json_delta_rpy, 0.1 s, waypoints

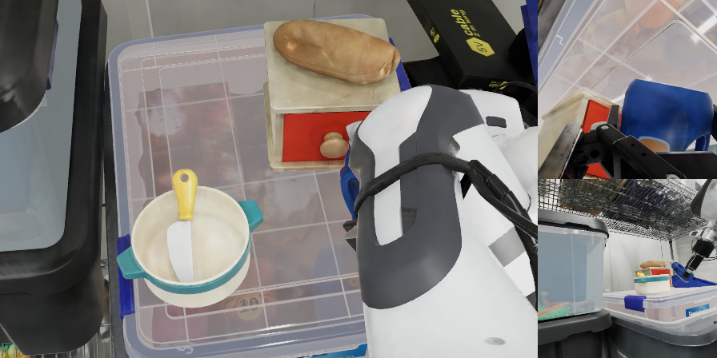R 667 -153 309, 51 36 -78, -67 74 -9, 75. Camera 147 4 1030, 62 -5 -79, -8 -100 0

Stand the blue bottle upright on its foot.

{"arm": {"position": {"x": -17.1, "y": 0.4, "z": -3.5}, "rotation": {"roll": 6.4, "pitch": -10.6, "yaw": -0.9}, "grip": 0.42}}
